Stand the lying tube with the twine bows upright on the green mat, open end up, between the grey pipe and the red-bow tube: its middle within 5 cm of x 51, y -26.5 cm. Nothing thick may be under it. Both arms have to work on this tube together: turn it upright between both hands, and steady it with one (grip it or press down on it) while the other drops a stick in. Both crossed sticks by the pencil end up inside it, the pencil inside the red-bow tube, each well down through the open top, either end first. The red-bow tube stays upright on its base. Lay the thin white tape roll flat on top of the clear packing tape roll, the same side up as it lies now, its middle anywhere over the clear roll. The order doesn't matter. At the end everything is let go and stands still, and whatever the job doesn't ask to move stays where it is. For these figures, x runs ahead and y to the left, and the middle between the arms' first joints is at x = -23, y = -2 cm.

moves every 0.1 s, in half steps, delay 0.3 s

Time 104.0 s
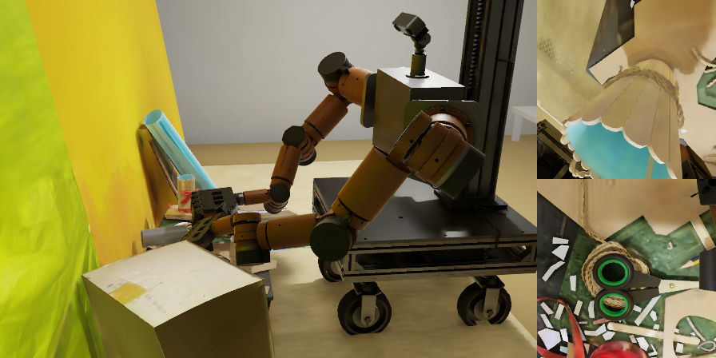C520 R446722706492599493593505463000e529655785 L468714667563573525423564506151e547655584

hold
hold
R502500498500500500516
R504500496500500500516
R504502498500500500510
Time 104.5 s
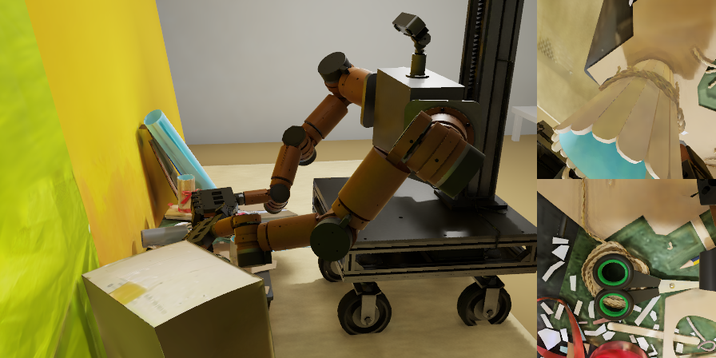C520 R446722706492599493593505463000e529655784 L468715667563573525423564506151e548655585

R504502498500500500513
R504500496500500500513
R504500496e494494495
R502500500e492492497
R498498502
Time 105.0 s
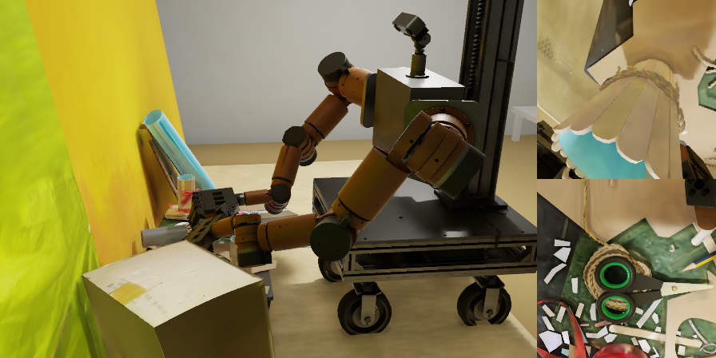C520 R447722705492599493593505463029e530655784 L468715667563573525423564506151e548655585

R496498502504500500500
R496498502506500501500
R498498500506500501500
R498498500508498501500
R496496500508498501500
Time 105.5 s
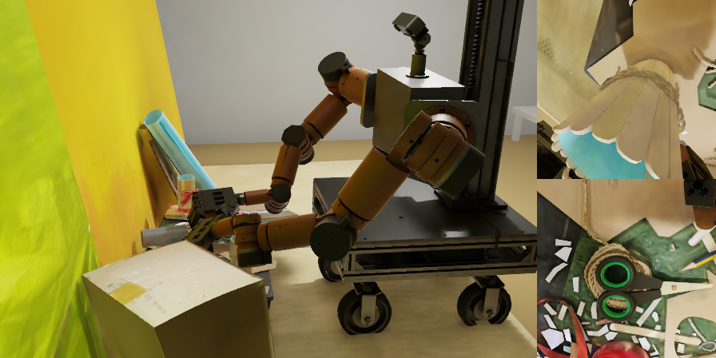C520 R447722705492600495593506463031e529654784 L468715667563573525423564506151e548655585

R496498502
R498498502504500498500
R498498502508498499500
R496496500508498501500
R496496502508500501500
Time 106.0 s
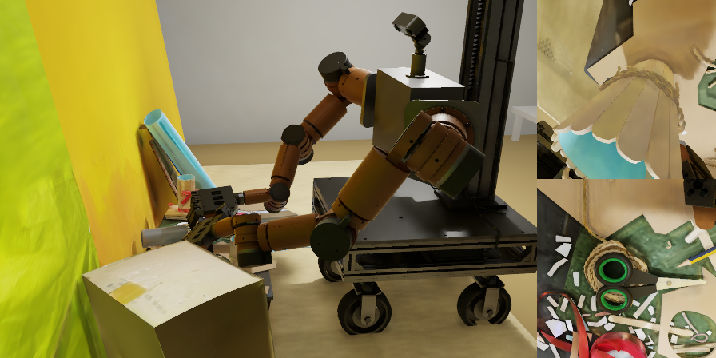C520 R446721706492600501593508464031e528653783 L468715667563573525423564506151e548655585

hold
hold
hold
hold
hold
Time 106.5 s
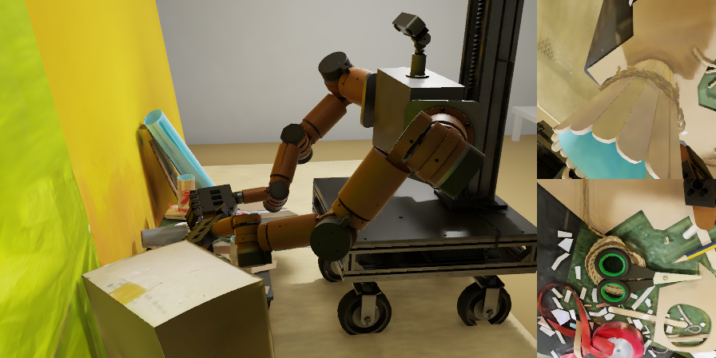C520 R445721706492599507593510466031e527652782 L468715667563573525423564506151e548655585

R502502498500496502500 L502492502500496502500
R506504499498494504500 L502486504
R506504501 L502490502498498504500
R504504500500496504500 L506490501496498502500
R504502498500496504500 L510492497
R504504502500496504500 L509494495498498502500
R504504500 L508496497
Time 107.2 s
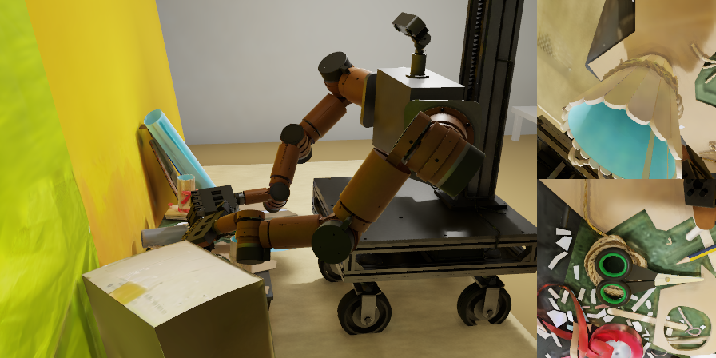C520 R446721706489599505594512468031e527653784 L469712668562574527423563503151e549657584

L506498499e516510520
R504502498500498502500 L506502499498498500500e521510526
R504502498498496504500 L508504501498496500500
R504502500 L506504501
R504502502500498502500 L506504501
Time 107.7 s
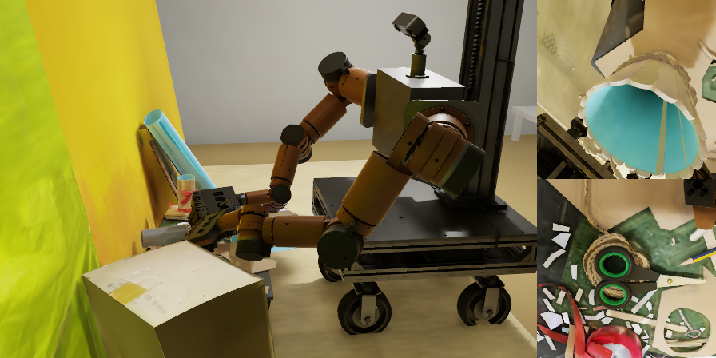C520 R447722706486599504595514471031e527654785 L471711668561575526422563501150e552660584

R502502500 L506502501498498500500e518506522
L502504500e518506524
L502506502
L500506500
L500504500
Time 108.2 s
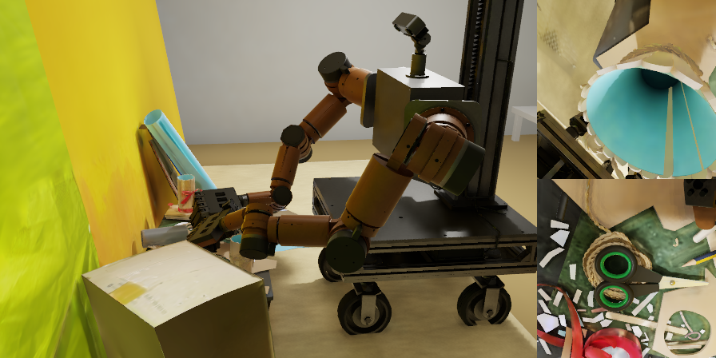C520 R448722706484599503595516473031e528654786 L472712668560576525422562498150e556661587

L500504500
hold
L500504500
L500504500
L500504500
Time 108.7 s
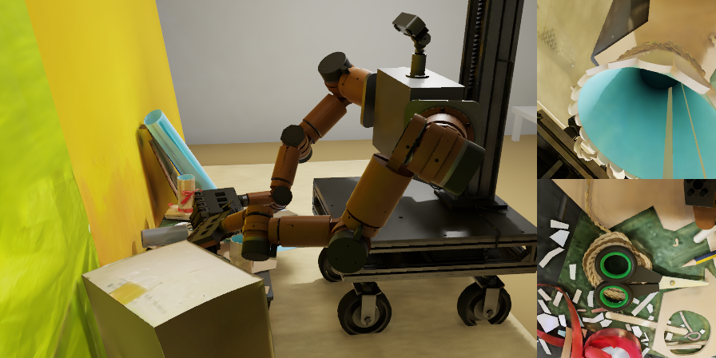C520 R448722706484599503595516473031e528654786 L472714668560576526422563498150e556661588

L500504500
L500504500
L500506498
L500504498
hold
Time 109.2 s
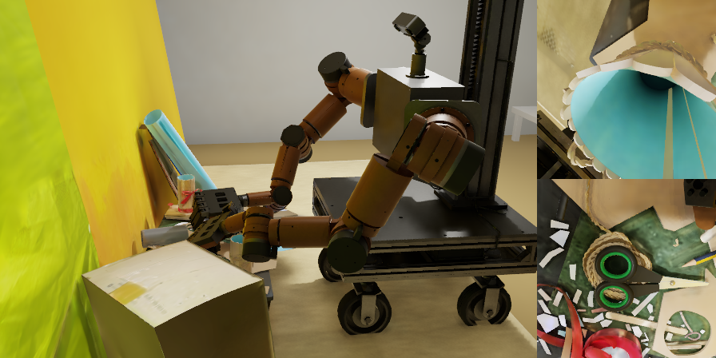C520 R448722706484599503595516473031e528654786 L472715668560576526422563498150e556661588

hold
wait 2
L500502500
L500504500
hold
hold
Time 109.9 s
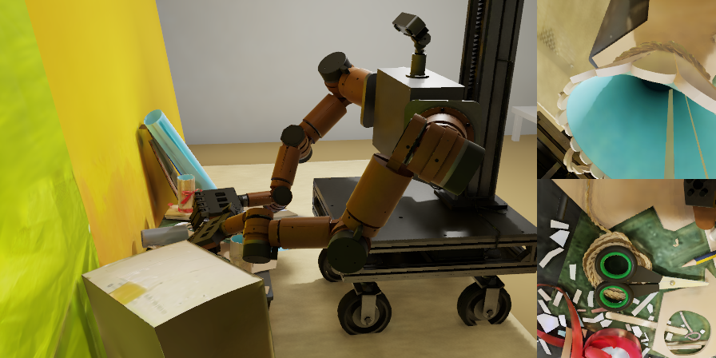C520 R448722706484599503595516473031e528654786 L472715668560576526422563498150e556662588

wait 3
R500502500
R500504500
R500506500
R500504500
R502502500
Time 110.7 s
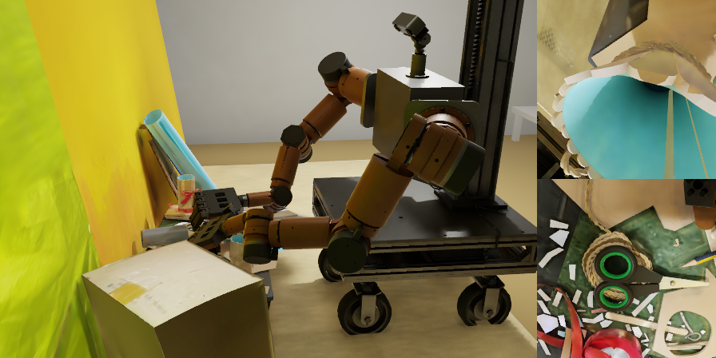C520 R448722706484599503595516473031e528654785 L472716668560576526422563498151e556662588

R500504500
hold
hold
hold
R500500500500498500490
